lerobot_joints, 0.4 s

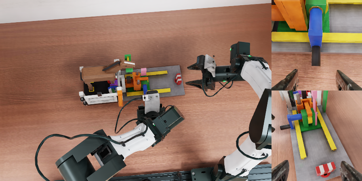R joints -13 109 69 -45 -60 -85, 367 -181 130, 22 84 -50, 97 -25 1, 60. L joints -60 105 52 -11 -39 -52, 281 -17 59, 71 3 -71, 4 -100 -1, 41. Camera 49 61 910, 33 -4 -94, -8 -100 1
{"right_j1.pos": -13.2, "right_j2.pos": 108.9, "right_j3.pos": 68.6, "right_j4.pos": -45.2, "right_j5.pos": -60.5, "right_j6.pos": -85.5, "right_grip.pos": 62, "left_j1.pos": -59.6, "left_j2.pos": 105.3, "left_j3.pos": 52.1, "left_j4.pos": -11.3, "left_j5.pos": -39.2, "left_j6.pos": -52.1, "left_grip.pos": 42}

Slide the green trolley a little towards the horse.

{"right_j1.pos": -4.6, "right_j2.pos": 117.2, "right_j3.pos": 74.1, "right_j4.pos": -40.8, "right_j5.pos": -59.2, "right_j6.pos": -82.9, "right_grip.pos": 62, "left_j1.pos": -59.6, "left_j2.pos": 105.3, "left_j3.pos": 52.1, "left_j4.pos": -11.3, "left_j5.pos": -39.2, "left_j6.pos": -52.1, "left_grip.pos": 42}
